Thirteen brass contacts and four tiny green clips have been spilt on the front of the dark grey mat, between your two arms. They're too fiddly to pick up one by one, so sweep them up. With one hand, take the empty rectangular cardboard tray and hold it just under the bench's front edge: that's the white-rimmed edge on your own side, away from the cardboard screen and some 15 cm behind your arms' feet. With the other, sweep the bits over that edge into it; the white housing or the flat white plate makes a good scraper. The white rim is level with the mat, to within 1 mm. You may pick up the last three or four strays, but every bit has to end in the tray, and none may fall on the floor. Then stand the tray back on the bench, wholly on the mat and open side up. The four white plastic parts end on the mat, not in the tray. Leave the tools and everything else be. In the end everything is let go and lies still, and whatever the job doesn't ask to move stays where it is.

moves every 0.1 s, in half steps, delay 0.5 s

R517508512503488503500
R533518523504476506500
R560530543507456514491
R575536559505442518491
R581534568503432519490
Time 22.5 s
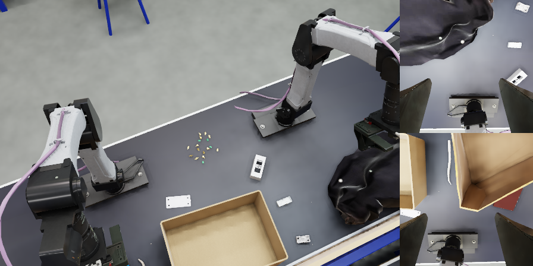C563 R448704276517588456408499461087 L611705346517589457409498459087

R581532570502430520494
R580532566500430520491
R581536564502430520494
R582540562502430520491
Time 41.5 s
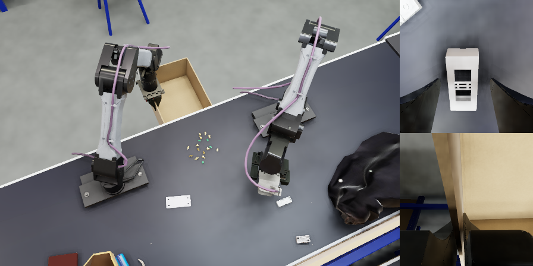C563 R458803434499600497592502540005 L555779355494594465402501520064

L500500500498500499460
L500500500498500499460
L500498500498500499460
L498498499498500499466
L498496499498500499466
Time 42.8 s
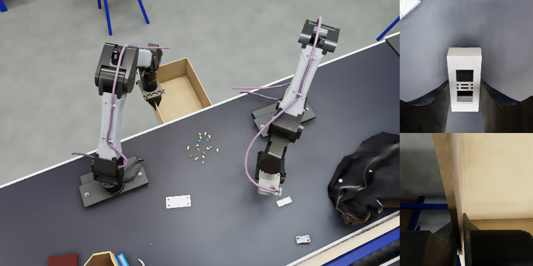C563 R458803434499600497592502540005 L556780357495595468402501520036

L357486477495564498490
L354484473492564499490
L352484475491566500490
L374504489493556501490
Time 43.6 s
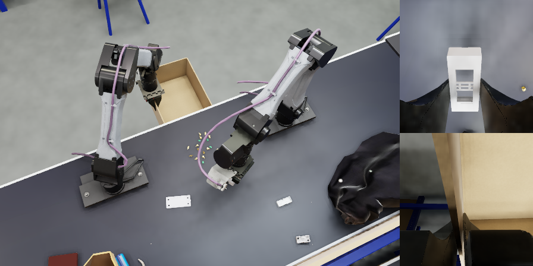C563 R458803434499600497592502540005 L523770353482595473424504565036

L474522515499512502490
L486514511500508500490
L493510510
L496508509
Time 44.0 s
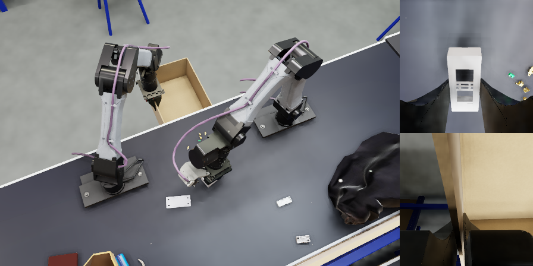C563 R458803434499600497592502540005 L512776354476594475438505578036

L496506509
L494504508
L494504508
L495504507
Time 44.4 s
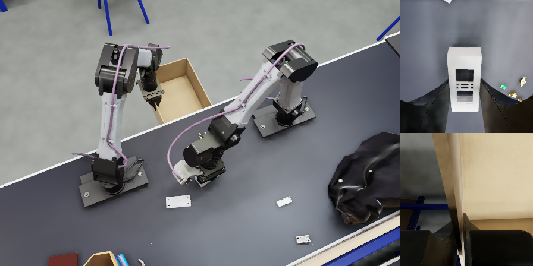C563 R458803434499600497592502540005 L508779355474593475442505581036

L495504507
L497504507
L495504507
L497504507
L497504507
L497504507
L495512507
L495518507
L490514518503506497490
L486506527503510497490
L475502542503516497490
L466500557505520498490
L457500573508524501490
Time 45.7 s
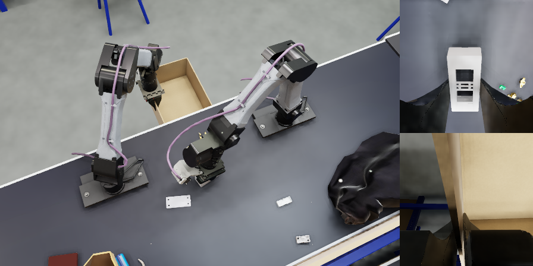C563 R458803434499600497592502540005 L508779355474593475442505581036

L460500572506522501490
L462500571506522501490
L466500568504520500490
L471500566503520499490
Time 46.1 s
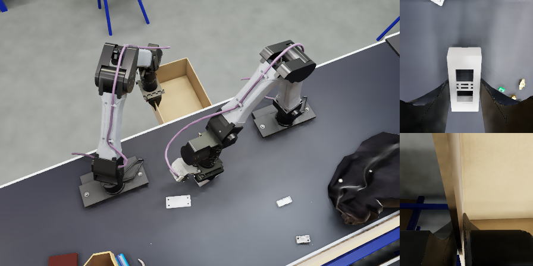C563 R458803434499600497592502540005 L506780357474593474447508584036

L473500567503520499490
L475500568503520499490
L477500568503520499490
L480500570503520499490
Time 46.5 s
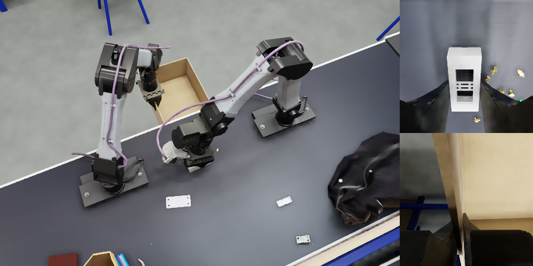C563 R458803434499600497592502540005 L499780369470593481462506592036

L482500571503520499490
L485500570503520499490
L487500571503520499490
L488500571503520499490
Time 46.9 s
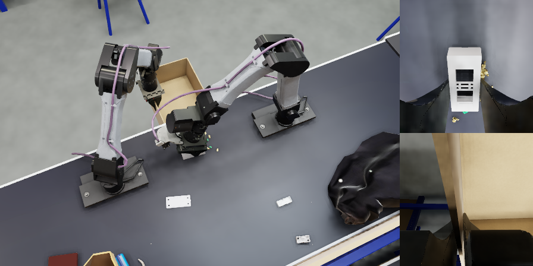C563 R458803434499600497592502540005 L495780380468593485474506596036

L490500572503520497490
L495500572503520497490
L497500573503520499490
L499500578503522499490
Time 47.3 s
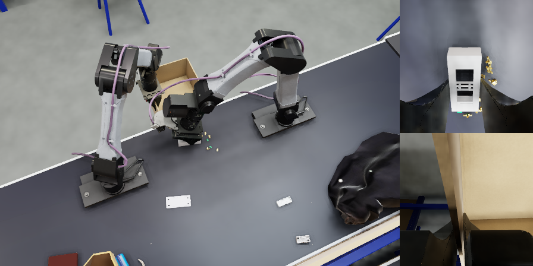C563 R458803434499600497592502540005 L493780390466593489486506599036

L499500576503520499490
L503500573503520499490
L506500572503518499490
L506500566501518498490
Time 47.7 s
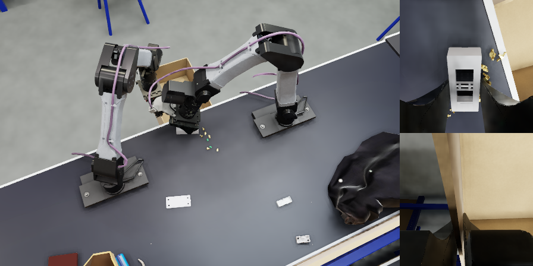C563 R458803434499600497592502540005 L491780400465594493499507600036

L508500560501516498490
L511492555501514498490
L512484553501514498490
L516454538503508499490
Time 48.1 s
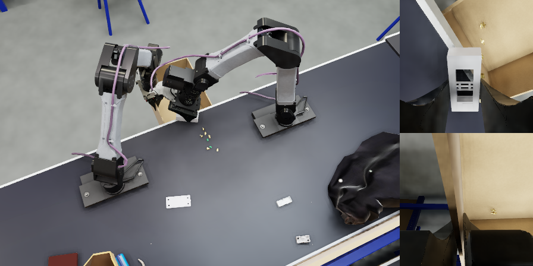C563 R458803434499600497592502540005 L492780414465594499515506599036

L513422525
L512414473504480511490
L510422428505462519490
R516500507 L529446384503444514490
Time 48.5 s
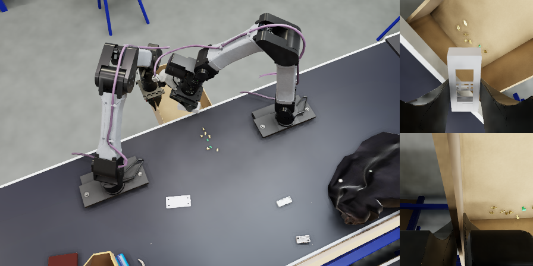C563 R458803434499600497592502540005 L494780422466594503524506597036

R533500514 L555474360500436504490
R549498523 L562486359500436500490
R562502534 L561484361499436502490
R564512533 L559484360499436502490
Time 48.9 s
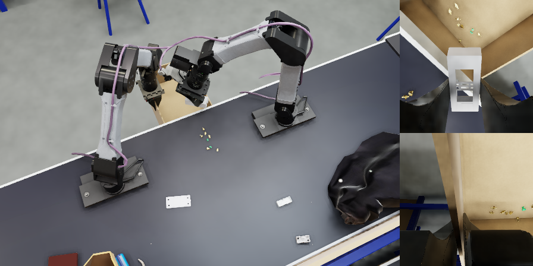C563 R458803434499600497592502540005 L500773422469595503525505597036

R560522526 L561484361499438502490
R553526519496496500496 L563484362497440501490
R548524519496496500496 L564484364497442501490
R533520514496496500496 L544508395497458501490
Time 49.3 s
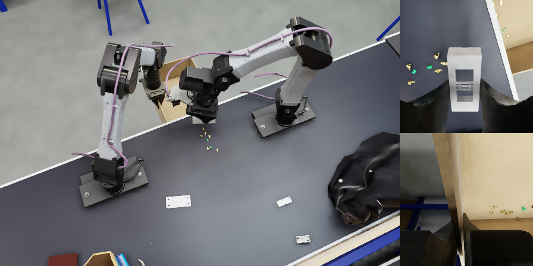C563 R464800437499600500593501538005 L508769397467594492488504599036

R519520511 L518530423497474501490
R508520506 L492554468498494499490
R504520502 L488568501502506495490
R504522502 L492556518502510495490
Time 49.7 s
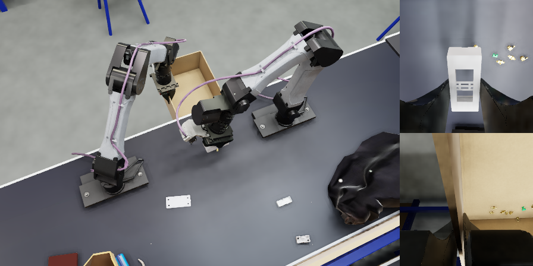C563 R472801440499600500593501538005 L517768376471594481456504590036

R504520502 L491538520502510496490
R504520502 L494518515501506498490
R504522502 L495506507
R504522502 L497502503
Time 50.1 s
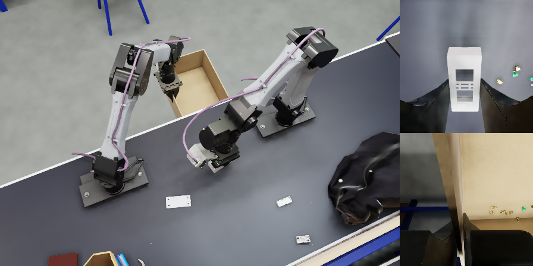C563 R475800442499600500592500538005 L518773364473593476443505582036

R504520502 L497502503
R504520502 L497500503
R504522502 L497500503
R504522502 L497500503
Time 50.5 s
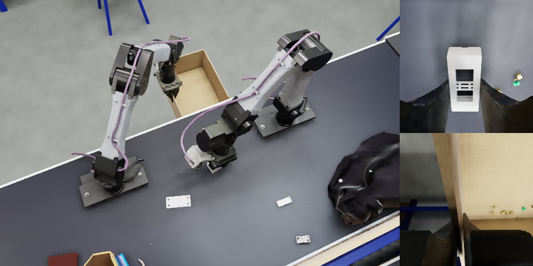C563 R475800441499600500592500538005 L518779366474594478446505584036

R504520502 L497500503
R504522502 L497500503
R504520502
R504520502
R504522502
R504522502
R504520502 L496502505499502502490
R504522502 L492506509499506502490
R504522502 L489504519499510502490
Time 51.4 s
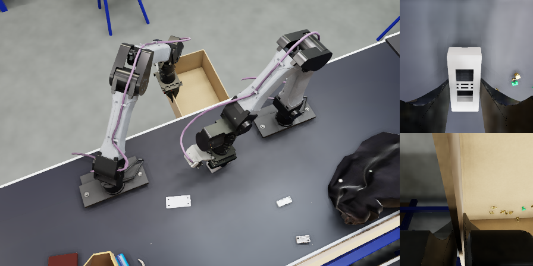C563 R475801441499600500592500538005 L517780367474594478447505584036

R504520502 L488500527500512500490
R504520502 L482498542501518498490
R504520502 L474496559504524502490
R504520502 L473496567505526502490
R504520502 L476496564504524502490
R504520502 L479496567503526499490
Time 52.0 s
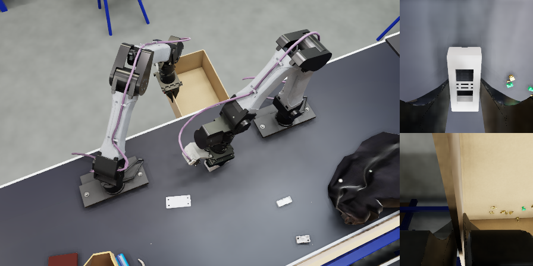C563 R475801441499600500592501538005 L516780368472593477450506586036

R504520502 L481496568503526499490
R504520502 L484496567502524501490
R504520502 L484496567504524502490
R504520502 L488496567504524502490
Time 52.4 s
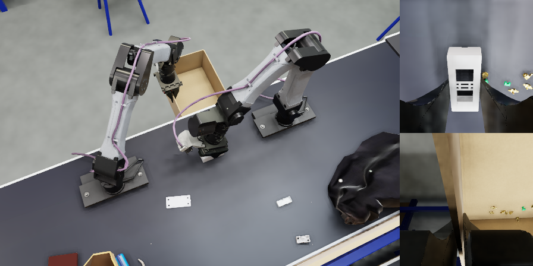C563 R475801441499600500592501538005 L511780376469593481462506592036

R504520502 L490496568502524501490
R504520502 L494496569502526501490
R504518502 L495496572502526501490
R504510502 L500496574504526500490
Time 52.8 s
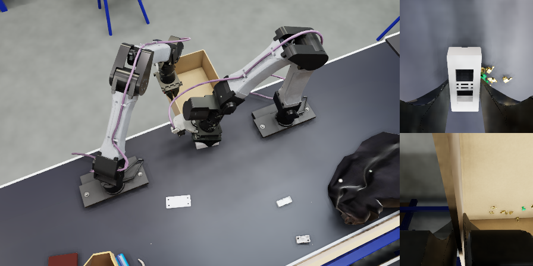C563 R475801441499600500592501538005 L508780388467593486478507597036

R503502503 L502496575504526500490
R505498504 L506496570504524500490
R505498504 L507496569503524499490
R503500503 L512496568503524499490
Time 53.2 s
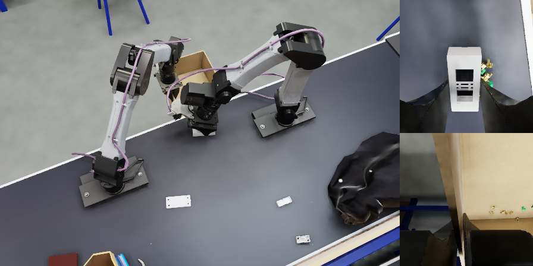C563 R475802441499600499592502539005 L506780398465593491494507600036

L513496569503524499490
L515496566503524499490
L518496563503524499490
L519496556503522499490
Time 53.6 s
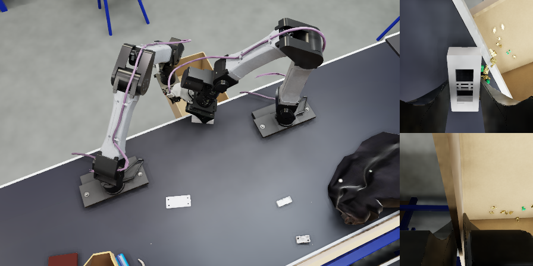C563 R475803441499600498592502539005 L505780411464593498511507599036

L520496555503520499490
L521492551503520499490
L524488550503520499490
L526458535503514499490
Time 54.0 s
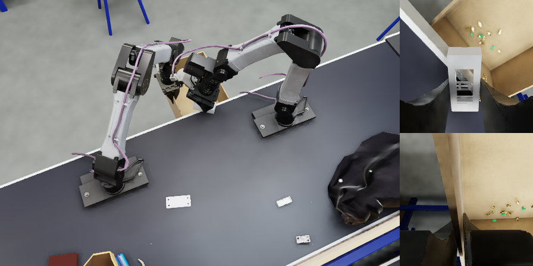C563 R475803442499600498592502539005 L508780423464593504529507596036

L525426524503510499490
L505418469506484507490
L483424425509460515490
L484448377506440511490
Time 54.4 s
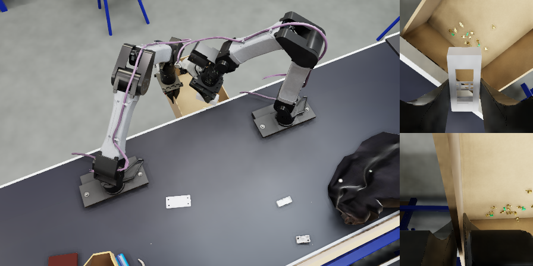C563 R475803442499600499592502539005 L510780431466594508540506592036

L493468355503430508490
L504480347501430503490
L513486344500430500490
L527488354500430500490
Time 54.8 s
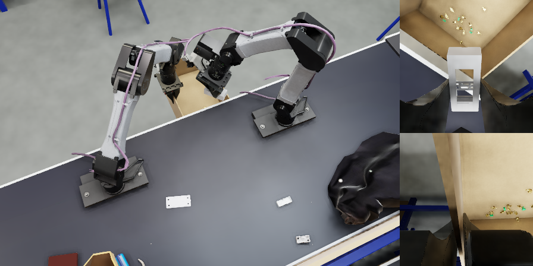C563 R475803442499600498592501539005 L516772428469595508539506592036

L535486365501430503490
L554484382500430504490
L569486397500428504490
L593490418501426503490
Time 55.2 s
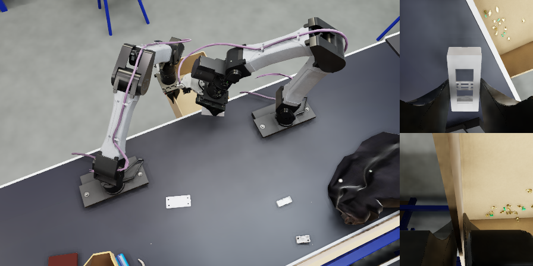C563 R475803442499600498592501539005 L514768404466594495499505600036

L607496429501424503490
L620496439501422503490
L627496444499422502490
L629498449499422502490
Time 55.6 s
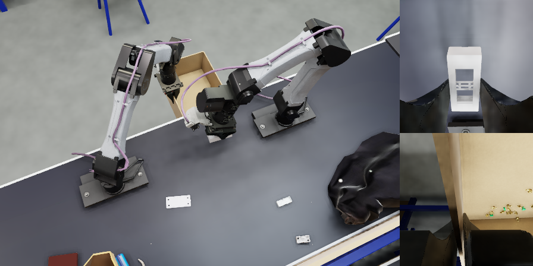C563 R475803442499600498592501539005 L521766383469594483461504592036

L630500452499424502490
L631502455502426501490
L628502458502428501490
L612520464504442502490
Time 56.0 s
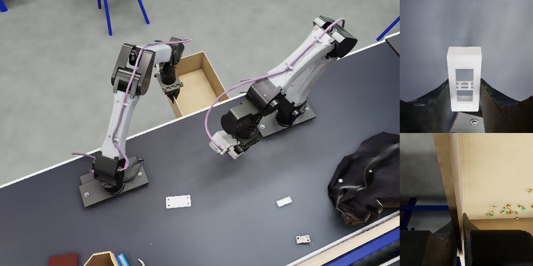C563 R475803442499600498592501539005 L539766372478594473427502568036

L594538469503452503490
L555560480504474502490
L523572493504490502490
L505560504
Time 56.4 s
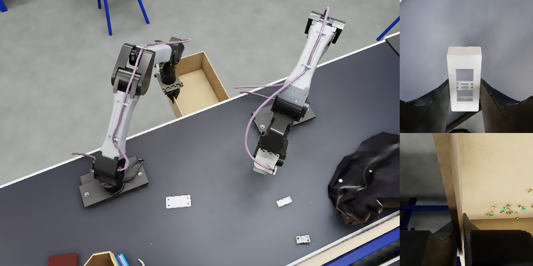C563 R475803442499600498592501539005 L560765362493593465403502526036

L504546511
L504522506
L505510504
L505504502
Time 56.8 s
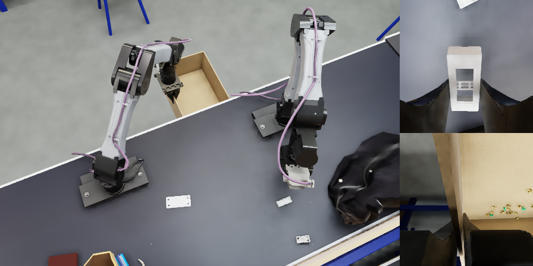C563 R475803442499600498592501539005 L571772356500593464400502505036

L504502502
L503502503
L503502503
L503502503
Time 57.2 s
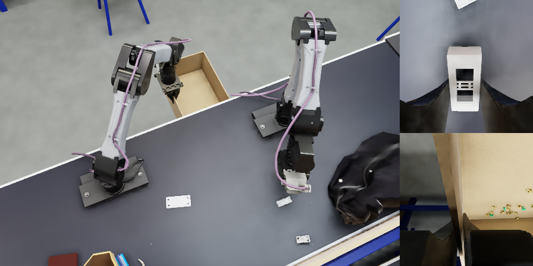C563 R475803442499600498592501539005 L571779357500594465400501505036

L503502503
L503502503
L504502502
hold
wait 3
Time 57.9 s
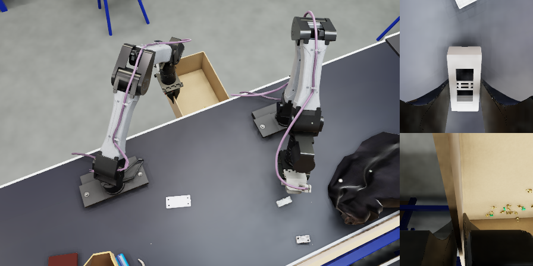C563 R475803442499600498592501539005 L571779357500594465400501505036

R488500517 L500498500500500500526
R478498534 L500498500500500500526
R468494554 L500498500500500500522
R451490566
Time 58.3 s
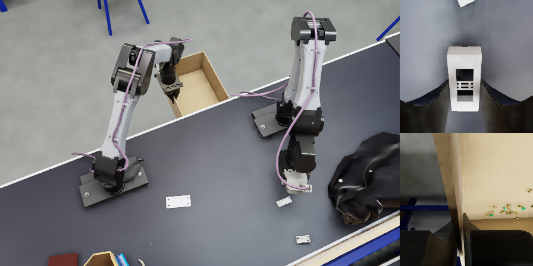C563 R475803442499600498592501539005 L572780357499594465400501505036

R448444549 L500478500
R452400525 L500458500
R461360505 L503416493
R469324506512504499496 L504376476488498501500
R473294521521504496496 L523358477483490499500
